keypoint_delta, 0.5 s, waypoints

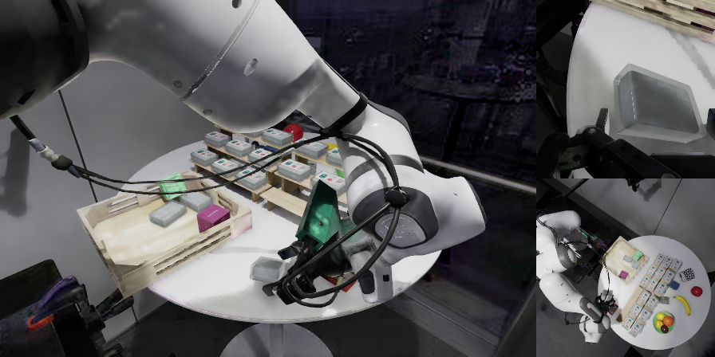R 3 426 405, -75 61 26, 32 -1 95, 83. Camera 453, -1 49 87, 100 1 0

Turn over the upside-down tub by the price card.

R493512500498498494499498503
